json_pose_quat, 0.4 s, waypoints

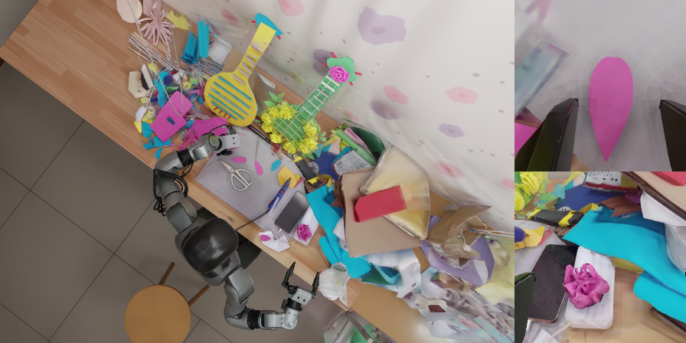R 175 -274 185, 88 40 -26, 40 -91 -6, 82. L 274 248 23, 34 -25 -91, -56 -83 1, 43. Camera 219 21 1373, 5 6 -100, 74 -67 0
{"right": {"position": [0.175, -0.274, 0.185], "rotation": [0.148, -0.781, -0.144, -0.589], "gripper": 0.082}, "left": {"position": [0.274, 0.248, 0.023], "rotation": [0.069, 0.933, -0.287, 0.205], "gripper": 0.043}}

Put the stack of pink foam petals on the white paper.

{"right": {"rotation": [0.149, -0.781, -0.144, -0.589]}, "left": {"position": [0.276, 0.251, 0.004], "rotation": [0.074, 0.934, -0.285, 0.202]}}
